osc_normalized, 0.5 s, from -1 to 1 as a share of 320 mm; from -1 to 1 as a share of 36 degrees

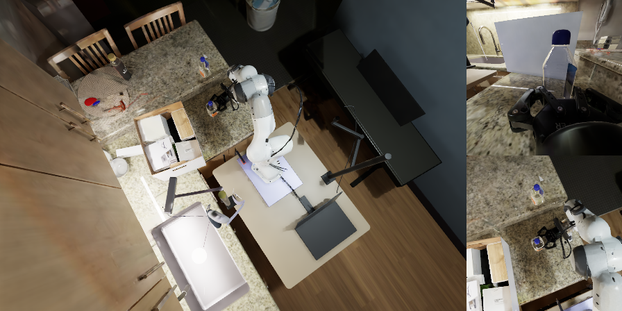R 501 89 72, -12 99 -11, 99 12 -1, 55. Camera -165 346 1631, 19 -13 -97, -55 -83 0

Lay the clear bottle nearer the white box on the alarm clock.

[-0.044, 0.036, 0.238, -0.088, -0.022, 0.149, 0.65]
